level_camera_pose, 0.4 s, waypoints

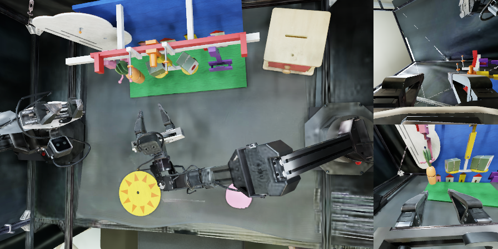R -285 744 80, -29 11 95, 96 7 28, 53. L -404 536 75, 87 -48 8, 45 86 24, 40. Camera 875, -23 97 5, 97 23 0
R429686270471511595596507528053 L399634269587452508545586524040

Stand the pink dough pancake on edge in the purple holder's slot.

R439688261476532592597509523047
